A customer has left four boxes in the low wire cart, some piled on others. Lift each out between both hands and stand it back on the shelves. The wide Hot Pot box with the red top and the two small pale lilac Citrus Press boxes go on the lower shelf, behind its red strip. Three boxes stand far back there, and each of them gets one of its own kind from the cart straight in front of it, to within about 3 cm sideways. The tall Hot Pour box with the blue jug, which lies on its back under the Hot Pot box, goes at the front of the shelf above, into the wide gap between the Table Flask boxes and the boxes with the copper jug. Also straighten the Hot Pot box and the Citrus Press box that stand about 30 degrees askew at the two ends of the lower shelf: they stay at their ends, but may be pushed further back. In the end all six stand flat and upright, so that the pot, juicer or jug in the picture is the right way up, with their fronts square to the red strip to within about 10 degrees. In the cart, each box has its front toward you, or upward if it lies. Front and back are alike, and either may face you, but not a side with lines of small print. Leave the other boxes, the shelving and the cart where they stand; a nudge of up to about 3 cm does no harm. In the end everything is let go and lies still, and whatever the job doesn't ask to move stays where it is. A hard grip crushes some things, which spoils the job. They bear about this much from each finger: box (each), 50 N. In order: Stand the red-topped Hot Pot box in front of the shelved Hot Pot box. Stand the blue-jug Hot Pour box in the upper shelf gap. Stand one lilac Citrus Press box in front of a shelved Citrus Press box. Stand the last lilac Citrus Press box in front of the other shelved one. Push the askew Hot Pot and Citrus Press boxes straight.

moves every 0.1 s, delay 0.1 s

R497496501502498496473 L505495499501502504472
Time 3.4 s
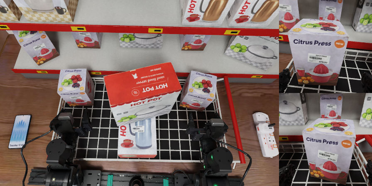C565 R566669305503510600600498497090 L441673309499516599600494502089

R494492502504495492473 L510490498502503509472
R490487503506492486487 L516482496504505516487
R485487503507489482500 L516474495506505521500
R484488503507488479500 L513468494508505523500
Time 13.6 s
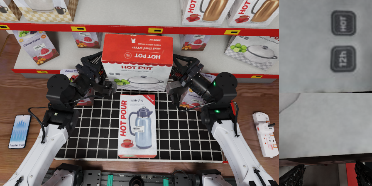C565 R530632341433499575502400500063 L475633342554502584499600498062

R480524499501495501500 L543503483507529502500
R479533495497493500500 L543513478503528502500
R478529492497491500500 L541513473503527502500
R477524490498489500500 L540511470503526501500
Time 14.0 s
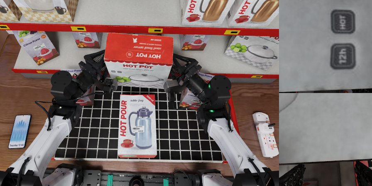C565 R531638344438497579502400498063 L476638346558501582498600500062

R476521489498489500500 L540509469502525501500
R476519488498488500500 L540507470502524501500
R475517488498488500500 L539504471502524501500
R475515487497488500500 L540503471502524501500
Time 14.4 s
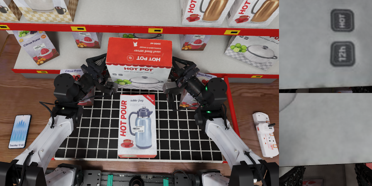C565 R532642344439498579502400499063 L476643346559502581498600499062

R475515487497488500500 L540502471502524501500
R475514487498487500500 L540502471502524500500
R475515487498487500500 L540502471502524500500
R475514486498487500500 L540500470502524500500
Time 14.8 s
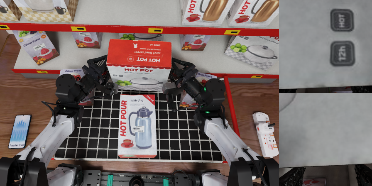C565 R532646345440499580502400501063 L476646347559504581498600497062

R475511486498487500500 L540497470502524500500
R475507485499487501500 L539493470503524500500
R475505485499487501500 L539492470503524500500
R474505485499487501500 L540492470503524500500
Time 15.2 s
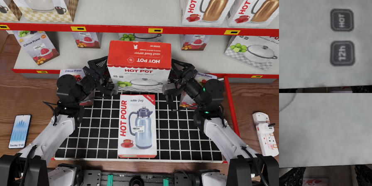C565 R532647345440500580502400502063 L476647347559505581497600496062

R474505486499487500500 L539492470503523500500
R474505485499487500500 L539492470503523500500
R474505485499486500500 L539492470503523500500
R474505485499486500500 L539492470503523500500
R473497498501487501500 L541484482505524500500
R471489512502487501500 L543475494506524500500
R470487525502487501500 L545472507506524500500
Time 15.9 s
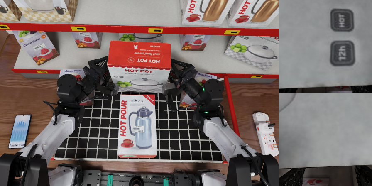C565 R532649348441502580502400504063 L477649350559507581497600494062

R469482530503487502500 L547467511507525500500
R470486517502486502500 L547471499506525500500
R470491517501487501500 L547475498505525500500
R470491521500487501500 L548476502505525500500
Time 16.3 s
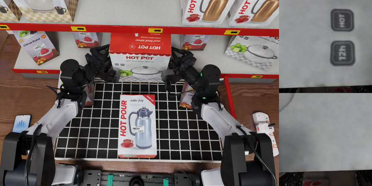C565 R533647360443502582503400505063 L477647361558507581497600493062

R470489516502487501500 L547474498506524500500
R470489518502487502500 L548473499506524500500
R469489522501488502500 L549472503505524500500
R469488517502487501500 L549472499506524500500
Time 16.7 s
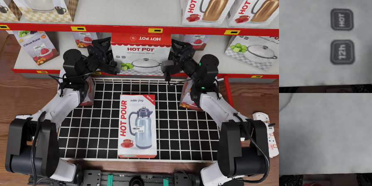C565 R533647369444503583504400506063 L478647370558509581496600492062

R468490512502486501500 L549475495506524499500
R468492511502485501500 L550476493506523499500
R466504505502484501500 L550489489505523499500
R464515496501483501500 L550501481503524500500
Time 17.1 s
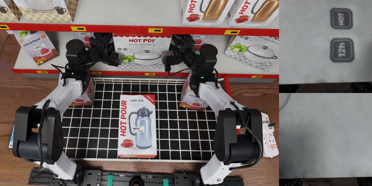C565 R534648379445504584504400507063 L479647378558510581496600491062

R463515489501483501500 L550501476503524500500
R464515486500483501500 L549501474503523499500
R464514483500484501500 L548500473503523499500
R465518482499484501500 L547503472502522499500
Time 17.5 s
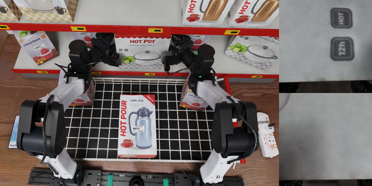C565 R535652381445504584504400508063 L479651380558510580496599490062

R465522481497484501500 L547506471501522499500
R465518482497484501500 L547503471501522499500
R467515483498485501500 L545499473501521499500
R468516484497486501500 L544500474500520499500
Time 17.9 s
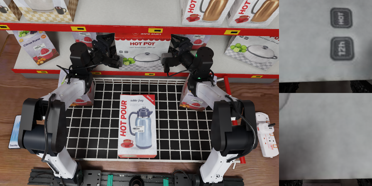C565 R535655381445505583504400509063 L479654380559511580496599490062

R470518485496486500500 L542502475499520499500
R472520486496487500500 L540504476499519499500
R473522486495488500500 L539506477498518499500
R474524487495488500500 L538508477498518499500
R474523487495488500500 L538508477498518499500
R474524487495488500500 L538508477498518499500
R474523487495488500500 L539508477498518499500
R474524487495488500500 L538507477498518499500
R474523487495488500500 L538508477498518499500
R474523487495488500500 L539508477498518499500
R474524487495488500500 L538508477498518499500
R474523487495488500500 L538508477498518499500
R488524493495494500500 L525508483498513500500
R502524499495499500500 L512508489498507500500
R510524503495502500500 L505508493498504500500
R521524505495505500500 L494508495498502500500
R533524508495508500500 L483507497498499501500
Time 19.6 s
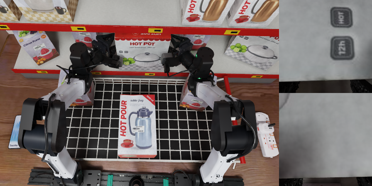C565 R535655381445504583505400508063 L479654380559511580496599490062

R534519497491507499500 L480506485494499500500
R533514486486506499500 L480505473490499500500
R531505473483505499500 L479499461487498500500
R528488466486504498500 L481483456489498500500
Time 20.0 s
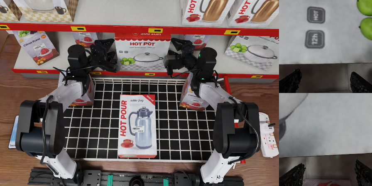C565 R538658376444516581505403523063 L475661373559523577495597476062

R525488470490505498500 L484479462493498500500
R520497469489505498500 L488486462493498500500
R516510467485505497500 L491497460489498500500
R514514467484505497500 L492501459488498500500
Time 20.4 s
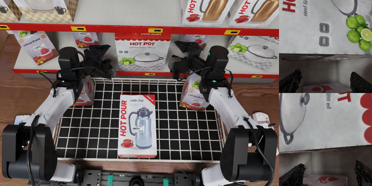C565 R539651363441527577504407536063 L473657361559533574495593463062

R510511467486505497500 L494498460489497499500
R507512465486505497500 L497499459489497499500
R504516465485504497500 L499503459488497499500
R503518465485504496500 L499504460487497499500
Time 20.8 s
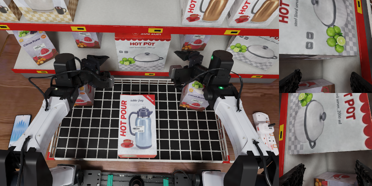C565 R537649351440536572504412548063 L472657350559542569494587451062

R504521465484505496500 L501506459486497499500
R505522467484505496500 L500507461487497499500
R508525468484506496500 L500508460486496499500
R510530467482507496500 L499510459485496499500
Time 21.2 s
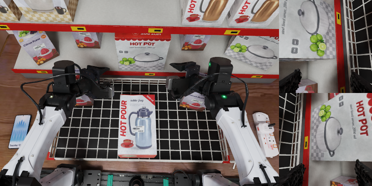C565 R532650335437548562501421562063 L473659335559554560494577436062

R511532468482507495500 L498510460486496499500
R511532468482507495500 L498511461486496499500
R511533468482507495500 L499512459485496499500
R511534466482507495500 L500513458485496500500
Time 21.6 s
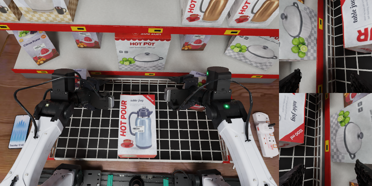C565 R530654323437557553500431573063 L474662324559562551495566425062

R511535466482507495500 L500513458486496500500
R511535465482507495500 L499513458486495500500
R510535465482506494500 L498514458486495500500
R511529478487506494500 L497511471490496500500
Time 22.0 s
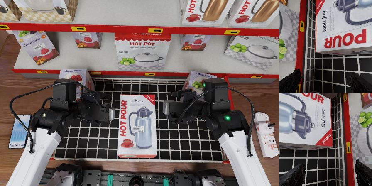C565 R529660307437565542500446584063 L475665308558571540496552414062

R511529479488506494500 L498512472491496500500
R511531477487507494500 L498513470490496500500
R511532474487506494500 L499514467490497500500
R511529478488506494500 L498511472492496500500
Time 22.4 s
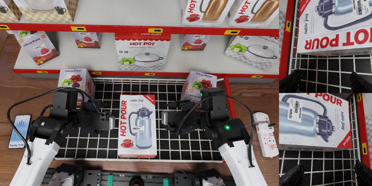C565 R528662299437568536499452588063 L475667301558573535496545411062

R511526487490506494500 L497510479493497501500
R511525490491506494500 L496510482494496501500
R512525490492506494500 L497510484495497501500
R512525490492506494500 L497510484495497501500
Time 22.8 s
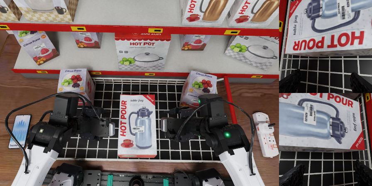C565 R527664294436570533499457590063 L475668295559575531497540408062

R511524492492506494500 L496510485495497501500
R511524493492506494500 L496510486495497501500
R512524493492506493500 L496510486495497501500
R512524493492506493500 L497509486496497501500
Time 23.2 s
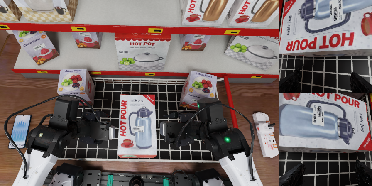C565 R527666290436571531499460591063 L476668292559576529497538407062

R512523495493506493500 L496509487496497502500
R512522497494506494500 L496509490496497502500
R512521499494506494500 L495509493497497502500
R512521501494506493500 L495508495497497501500
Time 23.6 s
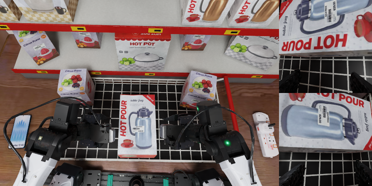C565 R526666288436571530499461592063 L476669289559576528498536407062

R512521501494505493500 L495508494497498501500
R512521502494505493500 L495508495497498501500
R512520502495505493500 L496508494498498501500
R510516502496505495500 L497506496
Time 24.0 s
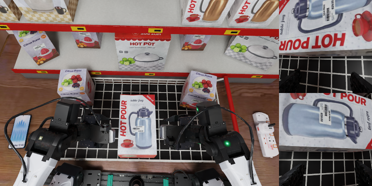C565 R527668288438572529500462593063 L476670289558577527498535406062

R508511502497503496500 L497503498
R505507502498502498500 L498502500
R503503502 L499501500
hold
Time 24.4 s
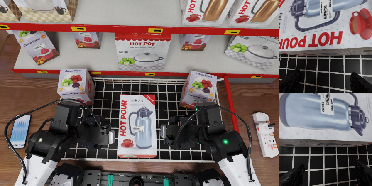C565 R529671288442576529501465594063 L475671288558577527498534406062

hold
hold
hold
R498513505 L500514505
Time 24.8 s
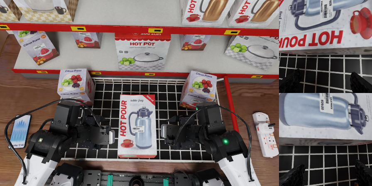C565 R529671288442576529501465594063 L475671288557577527499534406062

R497527510 L500527510
R497527508 L500524509
R495529507 L502527510
R493529511 L505529514
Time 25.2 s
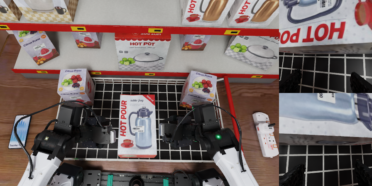C565 R529679291442576529501466594063 L475678290557577528499535406062

R493528509 L505530512
R491526505 L507527508
R489521504 L509521507
R490518503 L510517506
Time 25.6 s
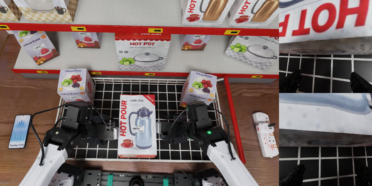C565 R527688295441575529501464593063 L477687294557577528500535406062

R489510501 L511510503
R488503500 L512504502
R489499500 L511500502
R488495499499501501500 L512496501499500499500
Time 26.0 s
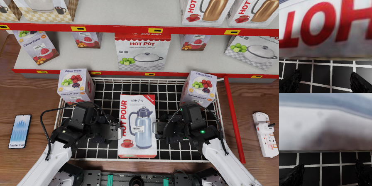C565 R523692296441576528500466594063 L480691295557577527499534406062

R485491499499500503500 L514492500500501498500
R487491500 L512491501
R491491503 L508491504
R492491503 L506491506
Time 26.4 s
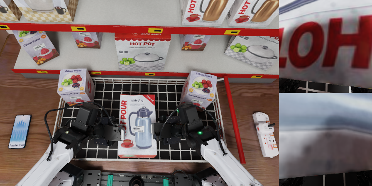C565 R522692294441576526500468595063 L482691293558578525498531405062

R492491503502499502500 L505491507503501498500
R492491503502499502500 L505491507503501498500
R493491503502499502500 L505491507503502499500
R493491503502499502500 L505491506503501499500
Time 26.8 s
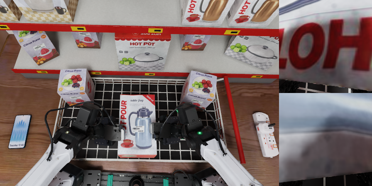C565 R522692294442577527501468595063 L482691293558578525499531405062

R493491503502498503500 L505491506503501499500
R494491503502498503500 L505492505503502498500
R494491502502498503500 L504492504502501498500
R494492501502498503500 L504493503502502498500
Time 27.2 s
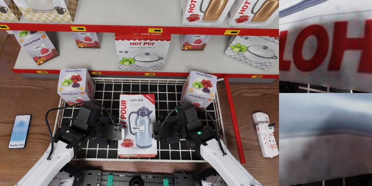C565 R521692295443577528502467595063 L483690294557578526499532405062

R494493500501498503500 L504494501502502498500
R495494500501497503500 L504496500501502498500
R495494499501498503500 L504497499500502498500
R495495499501498503500 L504497499500502498500
